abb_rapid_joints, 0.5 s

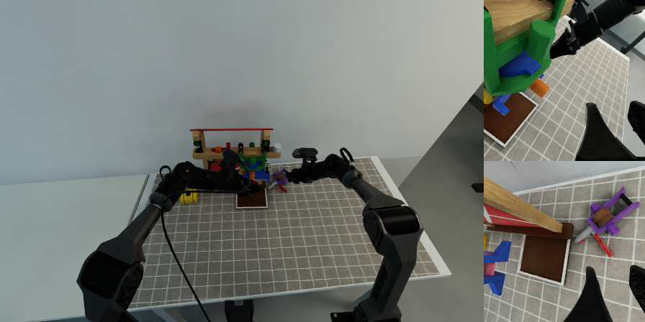R joints 7 110 -82 31 40 -18, 471 -190 134, 44 35 -83, 19 -94 -29, 29. L joints -23 96 -86 -53 55 41, 350 -16 268, 20 -81 -55, -80 -46 39, 34. Camera -101 43 889, 67 -4 -75, -6 -100 0
T_ROB_R: MoveAbsJ [7.3,110.0,-82.4,30.9,39.9,-17.8], vmax, fine, tool0;
T_ROB_R: g_MoveTo 29.4;
T_ROB_L: MoveAbsJ [-22.7,96.3,-85.6,-53.3,54.6,40.8], vmax, fine, tool0;
T_ROB_L: g_MoveTo 33.5;

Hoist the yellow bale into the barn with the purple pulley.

T_ROB_R: MoveAbsJ [10.1,119.6,-87.9,18.7,33.2,-40.7], vmax, fine, tool0;
T_ROB_R: g_MoveTo 28.3;
T_ROB_L: g_MoveTo 33.0;
